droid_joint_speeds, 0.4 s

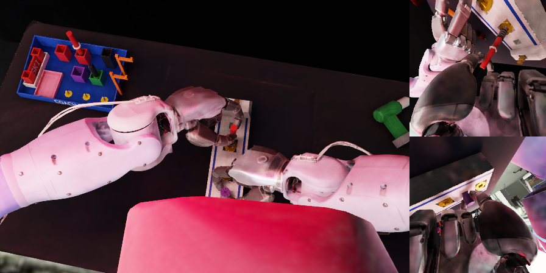R joints 107 -28 -56 104 -72 -29 6, 307 11 65, -28 41 -87, -82 -58 -1, 17, tips -49 -75 197, -46 -101 197, -28 -75 101, -8 -76 93, 11 -84 84. L joints 63 -48 10 102 -87 -1 -9, 422 6 140, -10 -63 -77, 99 -16 0, 10, tips -43 86 191, -43 105 191, -28 79 96, -7 80 91, 13 87 82. Camera 172 37 790, 34 4 -94, 13 -99 0

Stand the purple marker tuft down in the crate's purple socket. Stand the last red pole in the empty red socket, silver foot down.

[0.00, 0.00, 0.00, 0.00, 0.00, 0.00, 0.00, 1.00, 0.000, 0.000, 0.000, 0.000, 0.000, 0.000, 0.000, 0.000, 0.000, 0.000, 0.000, 0.000, 0.000, 0.000, 0.000, 0.07, -0.06, 0.05, 0.12, 0.08, 0.09, -0.08, 1.00, 0.000, 0.000, 0.000, 0.000, 0.000, 0.000, 0.000, 0.000, 0.000, 0.000, 0.000, 0.000, 0.000, 0.000, 0.000]
